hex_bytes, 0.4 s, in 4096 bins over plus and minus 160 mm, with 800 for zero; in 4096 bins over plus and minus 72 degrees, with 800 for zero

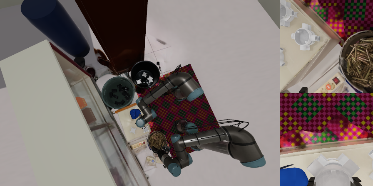R 16 1147 -56, 6 100 3, 28 1 -96, 52. L 153 1043 -318, -26 96 14, 89 29 -36, 76. Camera 1459, -1 98 22, 100 1 0

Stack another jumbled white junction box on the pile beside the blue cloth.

80A7F881280280980CDEE80580080180080080020F
